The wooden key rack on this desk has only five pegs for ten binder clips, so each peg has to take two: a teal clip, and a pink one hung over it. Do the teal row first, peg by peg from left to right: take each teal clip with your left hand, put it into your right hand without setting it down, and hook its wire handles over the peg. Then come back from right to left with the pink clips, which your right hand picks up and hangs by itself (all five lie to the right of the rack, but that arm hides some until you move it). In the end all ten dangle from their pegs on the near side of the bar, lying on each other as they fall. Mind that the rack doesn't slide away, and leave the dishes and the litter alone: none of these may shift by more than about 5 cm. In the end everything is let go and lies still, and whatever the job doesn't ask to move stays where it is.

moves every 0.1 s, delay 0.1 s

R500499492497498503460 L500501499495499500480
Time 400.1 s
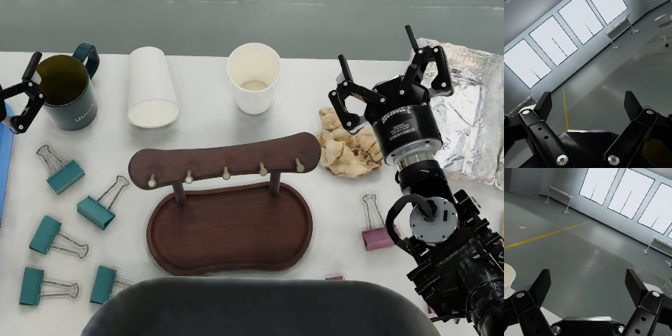C569 R540737383476505597589461524088e569695272 L427727381534493594424439523088e410695271

R501498484494496505460 L501503498490499500480
R505498473493495506464 L501506493488499501486
R505498466492494507483 L500509491486498501500
R503499470493495506494 L501508491488499501500
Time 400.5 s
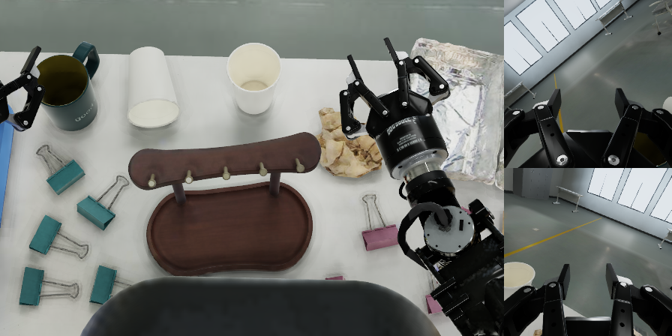C569 R538736373468511594590473534042e579697264 L428730380532510594424443532068e404694266

R501499471494496505500 L502510489489499501500
R496499467493495506500 L504514487488498501500
R497500468493496505500 L505513487489499501500
R496500469493496505500 L506515485488499500500
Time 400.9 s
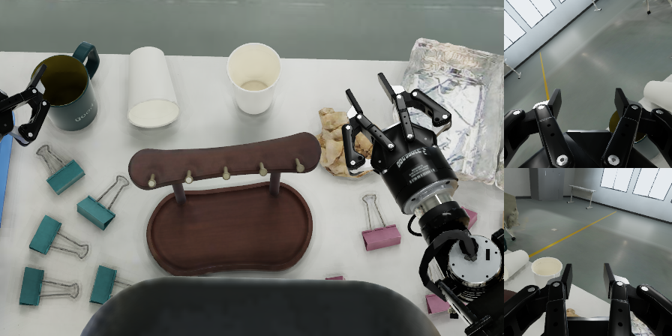C569 R536735361461517590589484542041e589696255 L430734376530526592424448539068e399692262

R491500467493495506500 L507518483487498500500
R492500470494495506500 L508517484488499501500
R490502470493495506500 L508518483488499501500
R487503468492495506500 L509520481487499500500
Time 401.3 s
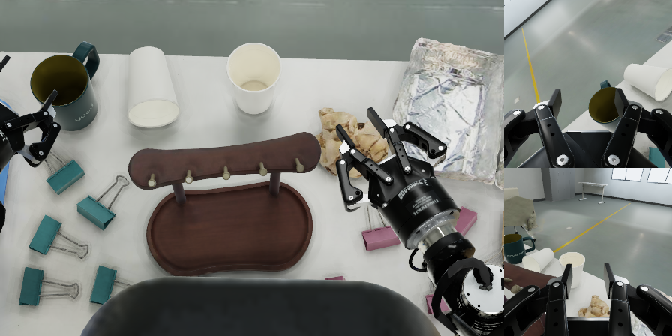C569 R531734349452521585587497549041e594695247 L432741369527543587424454546068e397691260

R486502470493496505500 L509519482488499500500
R485502472493496505500 L508520482488499501500
R482503471493495506500 L510522480487499500500
R483503473493495506500 L510520481489499500500
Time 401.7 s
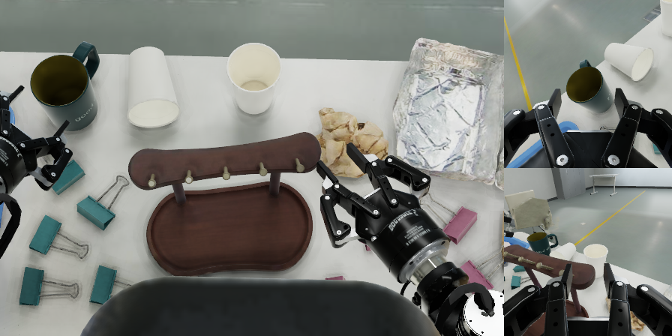C569 R524735337445524580583510555041e596694242 L435750361524558578424462552068e397692259

R481504474493495506500 L511521482489499500500
R478504474493495506500 L511524480487498500500
R479505476493495506500 L512521482488499500500
R477504478493495507500 L513519484489499500500
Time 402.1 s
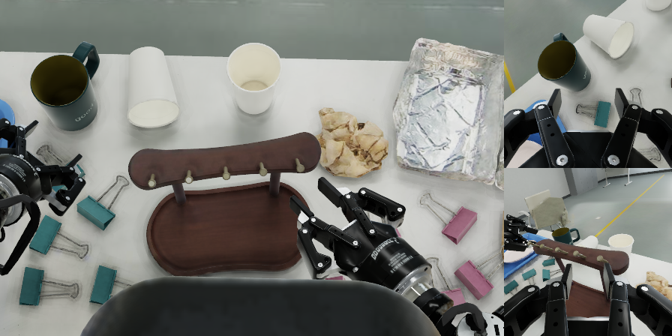C569 R515736327437527573577523559041e596695240 L439760353522571567423471556068e399693260

R474505477492495507500 L511521484487499500500
R474504479493496506500 L510519486488499500500e505499512
R473505481493496506500 L509518488489498500500
R470506481492495507500 L508519488488498501500
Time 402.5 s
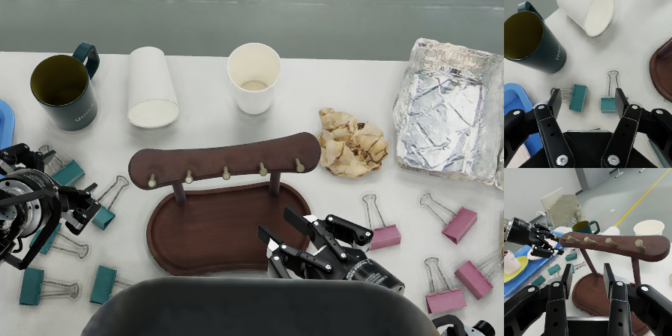C569 R505739319430528566571536561041e593697239 L442768346519582553422480559068e402693264

R473506484493496506500 L509517489489499500500
R472505487493496506500 L509516491489499499500e506493520
R471506487493496506500 L507516492489499500500e504486526
R474505490494497506500 L502510499492499502500
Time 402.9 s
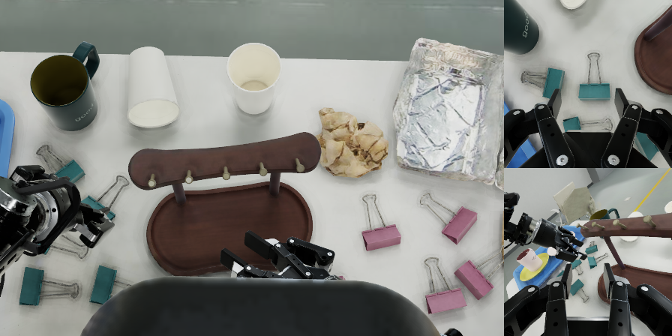C569 R493742312424528558563549560041e588700239 L445778340518591537421491560068e405692270

R482503493496498504500 L500504503495499501500
R485502495496498503500 L502505501495499500500
R486503496496498504500 L502507500494499500500
R487502497497498503500 L503505500495500500500
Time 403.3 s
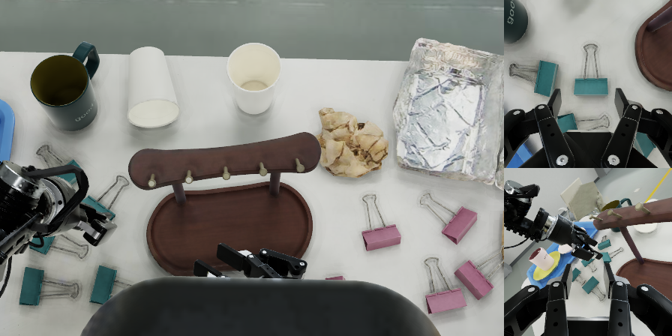C569 R487743310420527554558556559041e584702241 L445781339516594529420495559068e407689276

R490502498497499502500 L503503502496500500500
R491501499498499502500 L502503501496499500500
R492501498498499502500 L502502501
R493501498498499502500 L502502501498500500500
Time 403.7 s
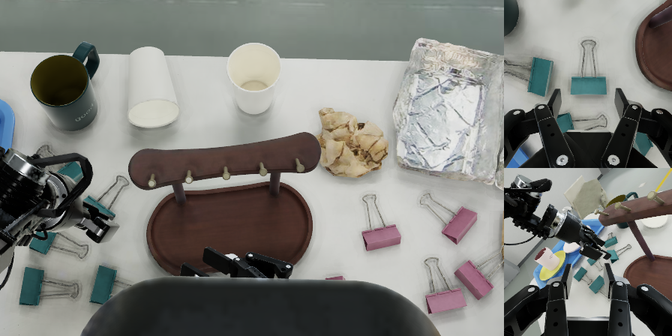C569 R483744309419526552556560557041e581703242 L445782340515596525419498559068e410687281

R493501498498499502500 L502504499497500500500e506491512
R493501498498500502500 L503503500497500500500e507490513
R495500499 L500498506
R497500499e501499505 L502498503
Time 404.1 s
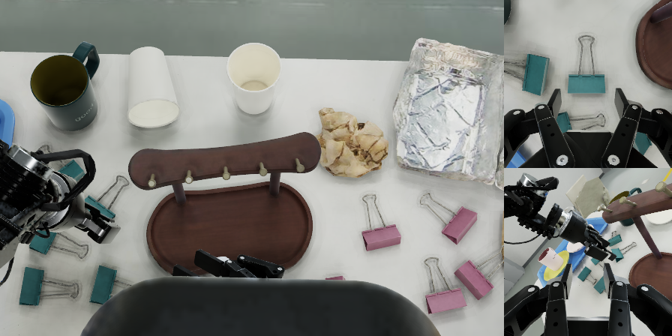C569 R481745309418526551555562556041e580703242 L445783339515597521419500559068e412685283

Re502499505
R501500502
R502500502
R501500502
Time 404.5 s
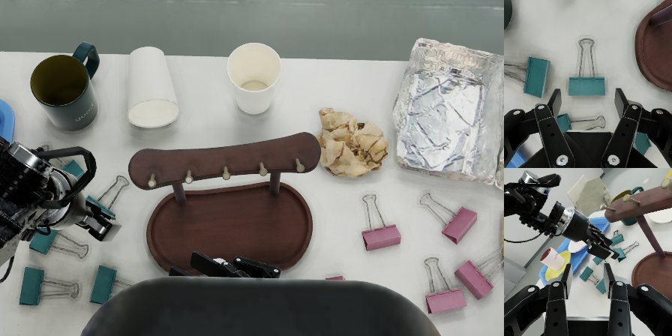C569 R481745309418525551554563556041e580703243 L445783339515597521419500559068e412685284

hold
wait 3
L501504500
L501508501
L501509500
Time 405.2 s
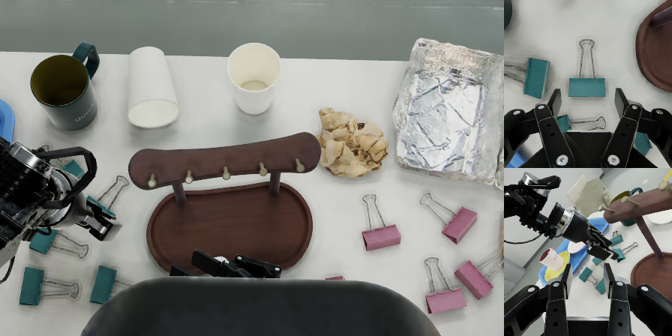C569 R481745309418525551554562556041e580703243 L445785340515596521419500559068e413685284

L501505499
L501505499e505496506
L500507499e507496507
L499504504
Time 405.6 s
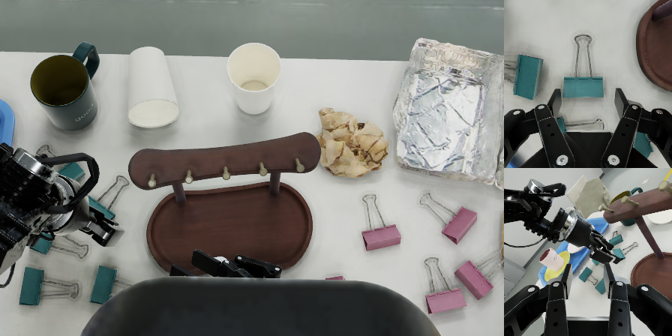C569 R481745309418525551554562556041e580703243 L445788339515597521419500559068e415685285

L501504503
L501503501
hold
hold
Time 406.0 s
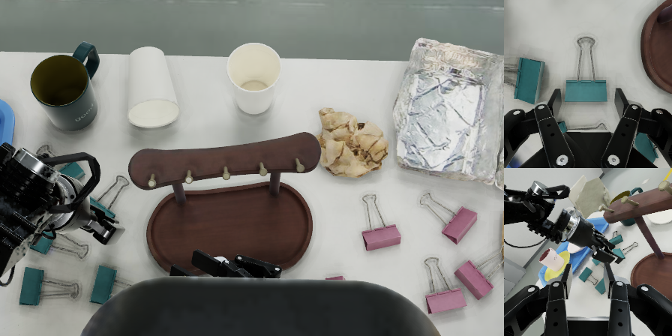C569 R481745309418525551554562556041e580703243 L446789339515597521419500559068e417685286

hold
L500500500500499500460
L500500500500499500460
R499501500 L500489499499500500460
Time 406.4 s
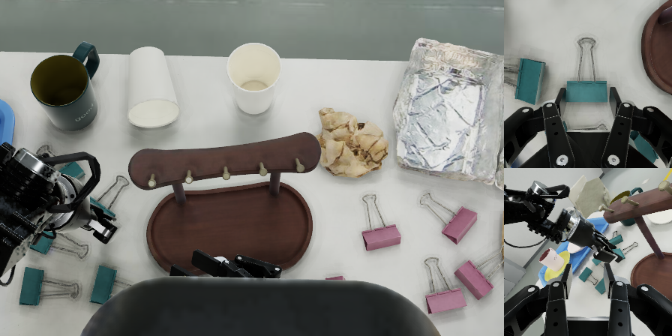C569 R481745309418525551554562556041e580703243 L446789340515596522419500558050e416685286

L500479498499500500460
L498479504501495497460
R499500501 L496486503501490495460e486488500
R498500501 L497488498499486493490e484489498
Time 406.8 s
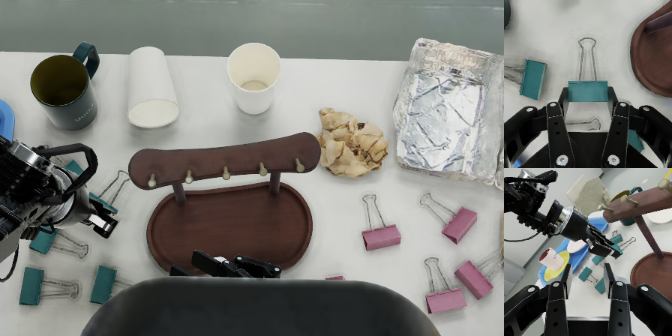C569 R480745309418526551555562556041e580703243 L447782338519596521415505553034e411682285

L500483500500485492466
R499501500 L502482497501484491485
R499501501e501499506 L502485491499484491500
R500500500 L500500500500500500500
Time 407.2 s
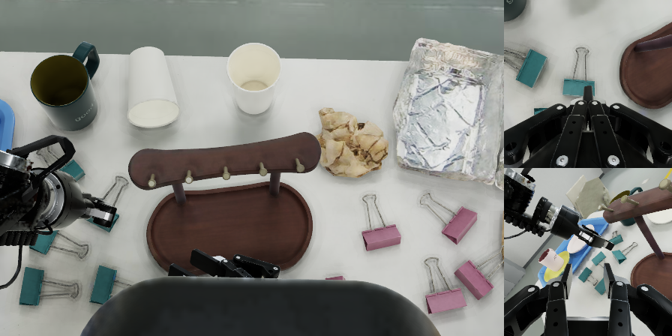C569 R479745309418525551554563556041e580703244 L449775337526593526407517533000e405680282

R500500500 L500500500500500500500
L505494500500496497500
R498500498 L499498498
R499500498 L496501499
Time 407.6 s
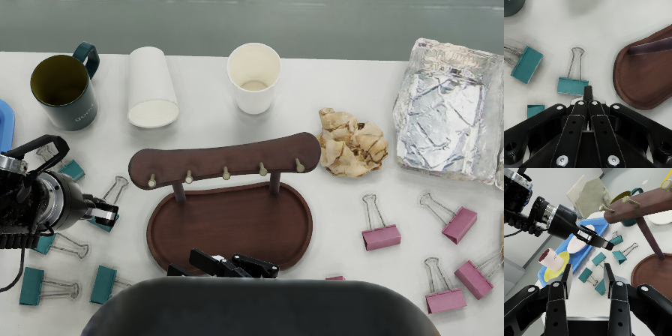C569 R480745309418525551555562556041e580703245 L450775337527593526407518533000e404680281

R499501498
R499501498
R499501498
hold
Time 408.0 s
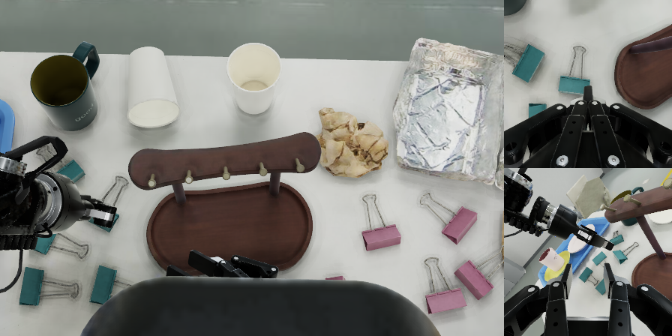C569 R480745309418525551554562556041e580703245 L449775337527593526407518533000e403680281

hold
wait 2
L499502501498502503540
L498503501497504507540
L498507503497507509540
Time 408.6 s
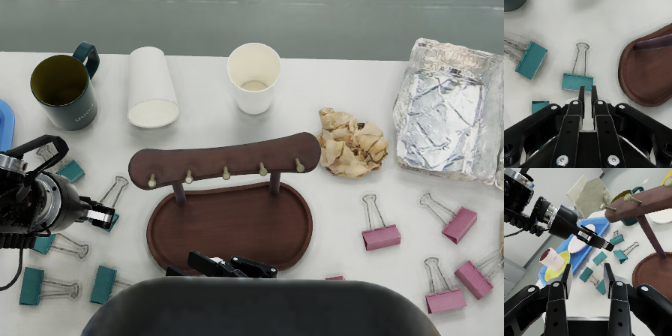C569 R479745309418525551554562556041e580703245 L448776337522595523407513534030e405680283

L498510503497508509538e519492520
L499507503498505506526e517490518
L502502508500504504512
L501505505499504504500
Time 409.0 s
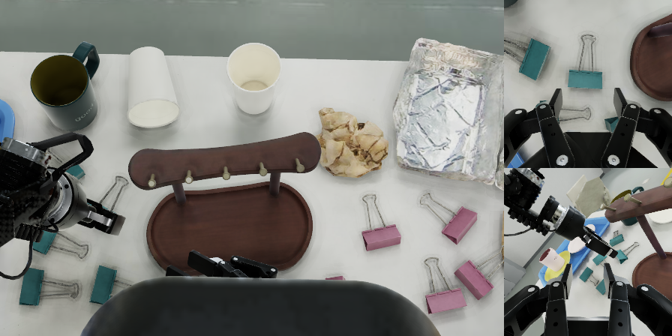C569 R479745309418525551554562556041e580703245 L446780337514597518409505541067e412678288

L502506501498503504500
L502506502499503503500
L501506502499504503500e515494511
L500506501499503504500e516493512
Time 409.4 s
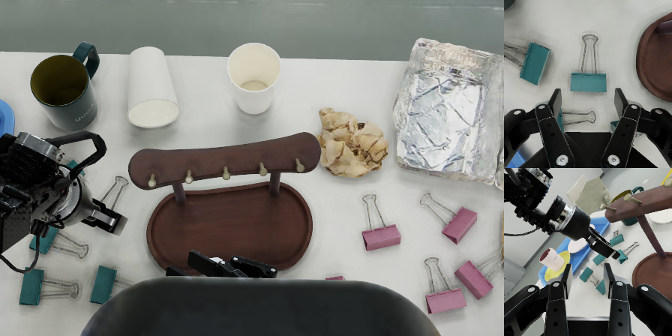C569 R479745309418525551554562556041e580703245 L445784336509599514411502545067e416679290

L503500507501502502500
L504499504
L501499501
hold
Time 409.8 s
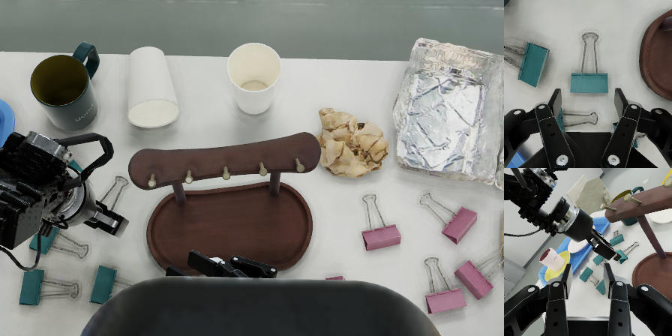C569 R479745309418525551554562556041e580703245 L446784337508599515411500546067e419677292

hold
L500499502
hold
hold
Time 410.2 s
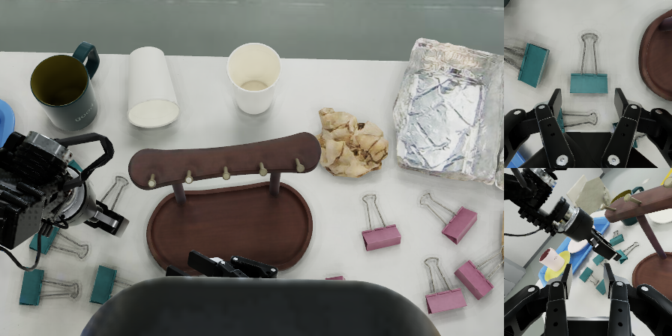C569 R479745309418525551554562556041e580703245 L446784338507599515411500546067e420678292

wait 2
L502504500
L503507500
L504508498499501499500
L503506498
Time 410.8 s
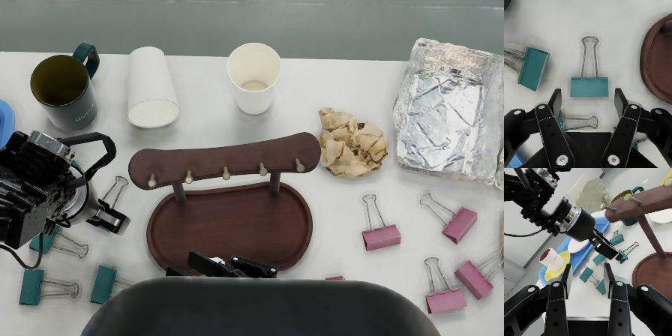C569 R479745309418525551554562556041e580703245 L446786338508599515412500547067e421678292

L501506499e509500503
L501508498e510500503
L502506502
L503504501
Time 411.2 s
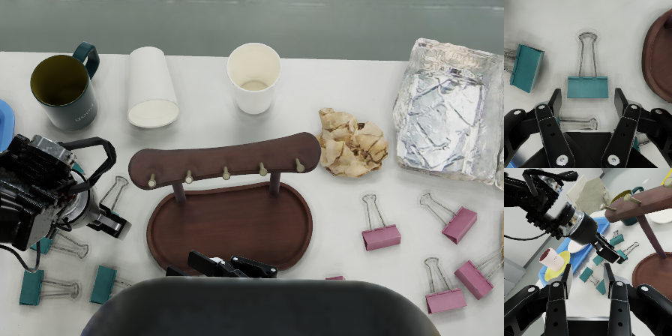C569 R479745309418525551554562556041e580703245 L446788338508599515412500547067e424679293

L501503498
L500502498
L500502498
L500502498
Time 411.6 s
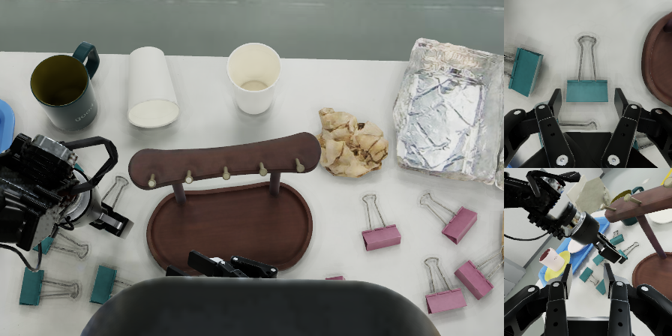C569 R479745309418525551554562556041e580703245 L447789338508599515412500547067e425680293

L500501498
hold
hold
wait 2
L500500500500500500460
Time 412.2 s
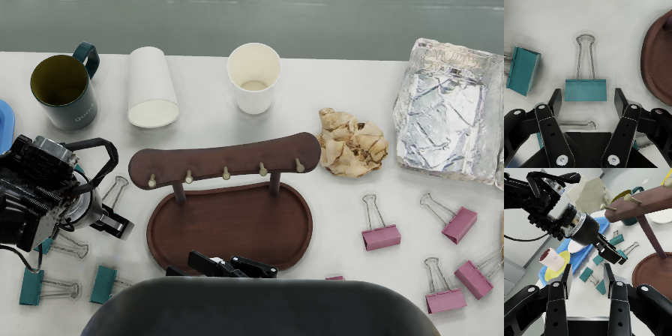C569 R479745309418525551554562556041e580703245 L447789338508599514412500548067e425679293

R500501501500500501500 L500500500500500500460
L500490500500500500460
R499501500500500502500 L500479500500500500460
R498500500 L499479503501496498460
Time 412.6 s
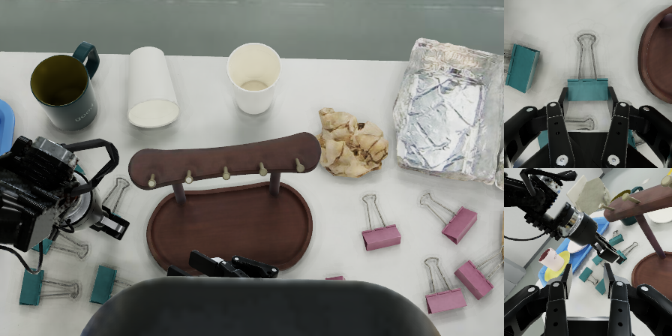C569 R479745309418524551553563556041e579703245 L447786337508599514412501548050e422677293

R499501501501500502500 L499485503502491495460
R499500501 L501488498502488492490e482486499
R499502501501500502500 L502488494502485491490e479486497
L503485494503485491490
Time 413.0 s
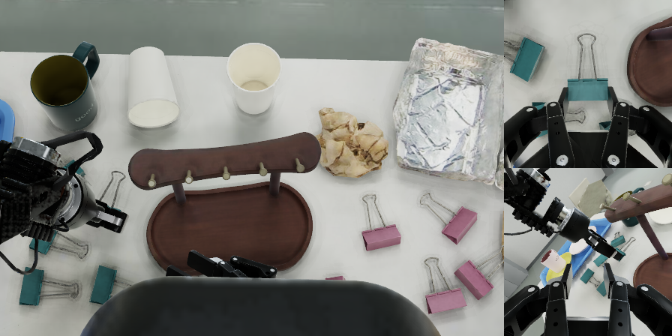C569 R479746309417521551552564557041e579704245 L448780336516597518406510532050e414672292

Re500499505 L505486491502485490490
R499500500501500502500e500499506 L505489485501485490490
R500502501 L507489484502485490490
R499502500500500502500 L508488483501485490490
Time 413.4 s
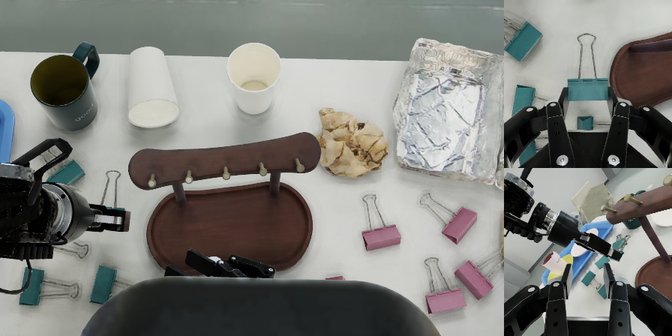C569 R479746309417520552551564558041e578704246 L452774332526593527403524511050e405670288

L509488482501484491490
R499500501501500502500 L511487483501484491490
R499500501 L512486481501485490490
R499501501501500502500 L512485482502485490490e483509476
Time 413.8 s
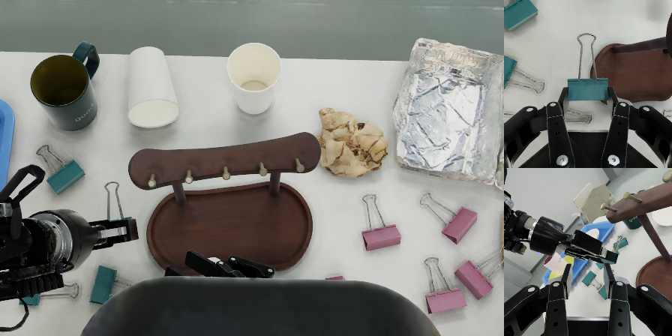C569 R479746310416518552550564558041e577704246 L457768325532588536408538489050e397671281

L512485481501485490490e485511475
R499501500501500502500 L512487480500485490490
R498500500 L513486482501485490490
R499502500501500502500 L514484485501485490490
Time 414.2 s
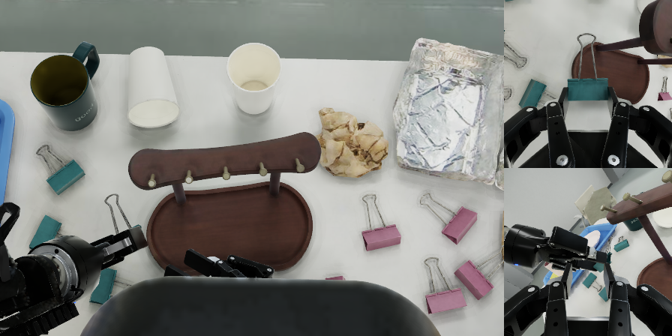C569 R478747310416516552549565559041e576704247 L462761319535581546419551471050e392674273

R499501500501500503500e498499507 L514484486501486490490
Re498499507 L513484489501486490490e497515480
R500500502502500501500 L513484490501485489490e499518478
R501501501502500502500 L512488489501485489490
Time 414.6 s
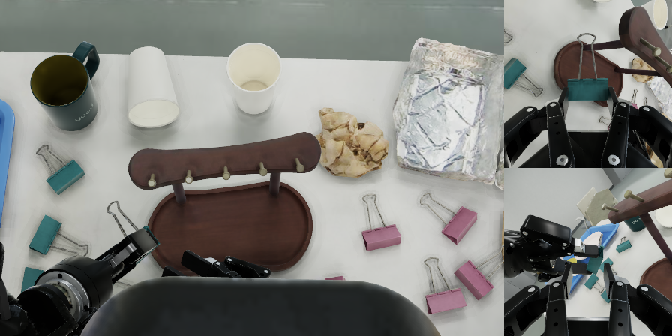C569 R478747310416513552547565559041e576704248 L467753316535575556436563456050e391679267

R499501501 L514489491501486489490
R499502500 L513491496501485489490
R499501500501500502500 L512493498501485489490
R499501500502500503500 L511497501501486489490e513528471
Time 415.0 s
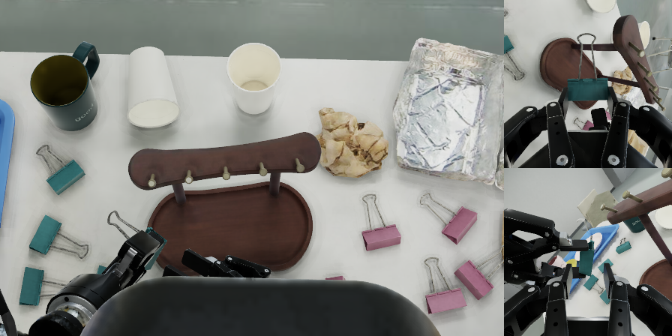C569 R478748310415511552546566560041e574704249 L471749315532568566458572445050e393687260

L510501503502486489490e517531466
R493501504e493499511 L505507495499491494490
R489500507e490499514 L504504495498498498490
R489499509
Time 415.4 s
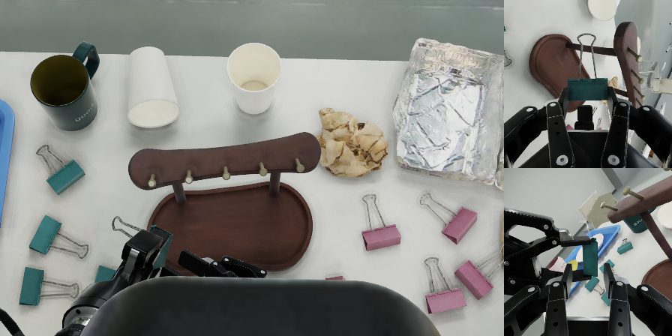C569 R476748311415510552545566560041e572705250 L473750315530565570472576441050e397694252

R491499506 Le503506488
R492500504 Le504506487
R493500504 L502502496
R494499504
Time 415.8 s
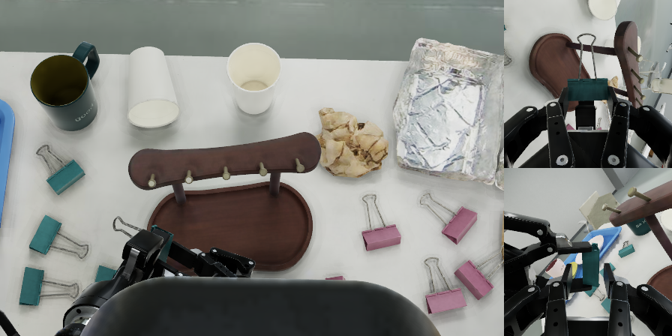C569 R473749313415510552545566560041e569705253 L473750314530566569472575441050e397695250

R494499503 L499498503
R494500503 L499498502
R496499503e496498510
R498499502e499497509
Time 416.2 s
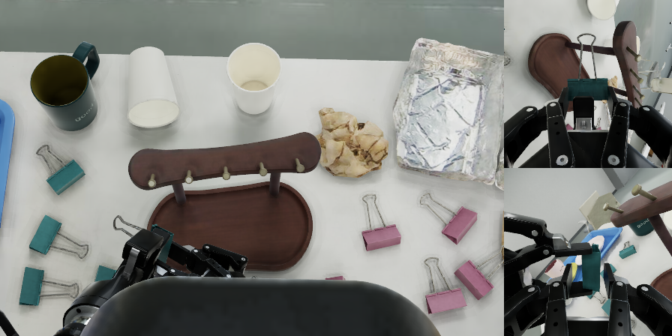C569 R470748314415510552545566560041e567705254 L473749315530565570472576442050e397695249

R501500503 Le502503494
R502501502 Le502503494
L500501499
hold
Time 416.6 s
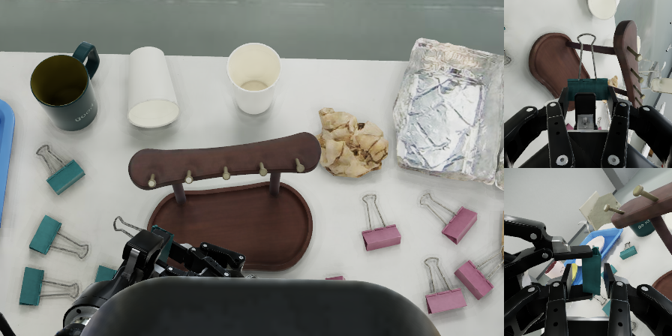C569 R470749314415510552545566561041e566704256 L473749315530565570472576441050e398696248

hold
hold
hold
hold
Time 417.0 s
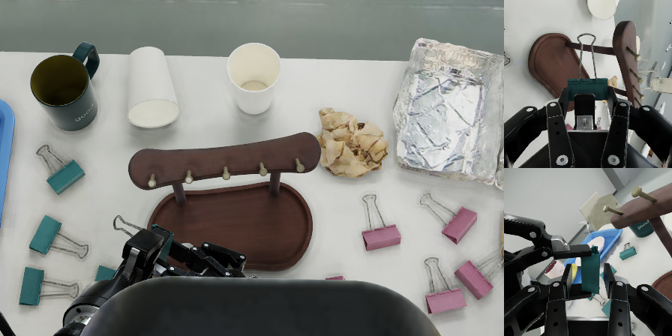C569 R470749314415509552545566561041e566704256 L473749315530565570472576442050e398696248

hold
R500499500500500500460
R500499500500500500460
R500500500500500500473
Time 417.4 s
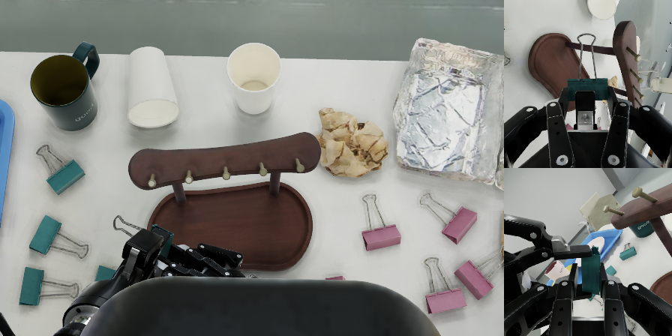C569 R471749315416510553546566560020e566704256 L473749315530565570472576442050e398696248

R499498498500499501480
R499498498500499501480
R498499498500499501480
R498499499
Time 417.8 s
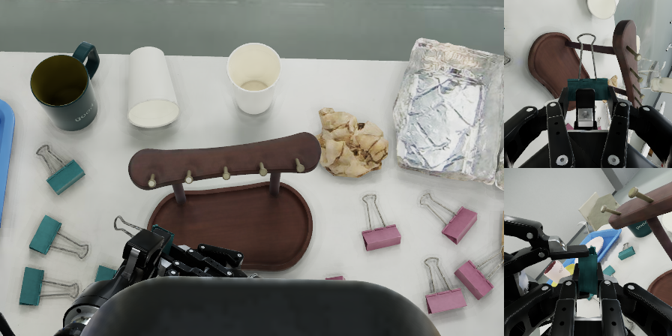C569 R471749315415509552545566561020e567704256 L473749315530565570472576442050e398696248

R498499499
R499498499
R499498499
R499499499
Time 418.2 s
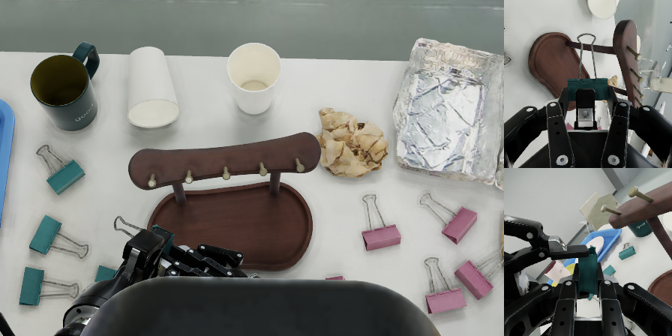C569 R471749315415509552545566561020e566704256 L473749315530565570472576442050e398696248

R499499499
R499499499
R499499499
R499499499
R499499499
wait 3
L500501500500499500519
L500501500500499500519
L500500500500500500516
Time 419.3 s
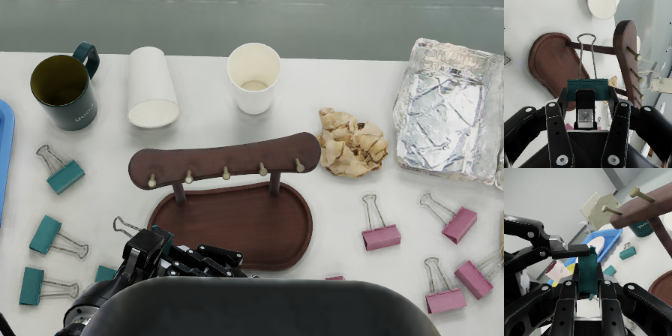C569 R469747313414507551542566562020e566704256 L473749315530565570472576441064e398696248

R505505504
R504504504
R503503503
R502502501
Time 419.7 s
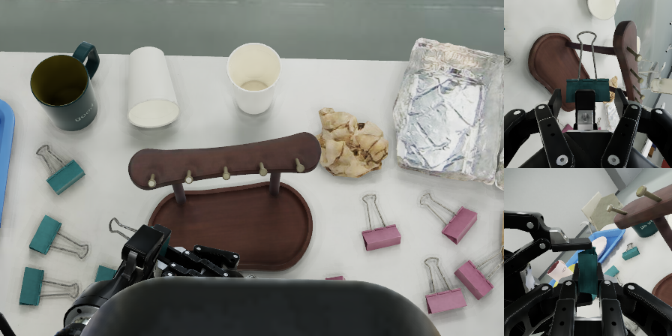C569 R470748314415509552544566561020e566704256 L473749315530565570472576441068e397695247

L496490489
L491481479
L493488484
R501498502501500502490 L496498494501505502500
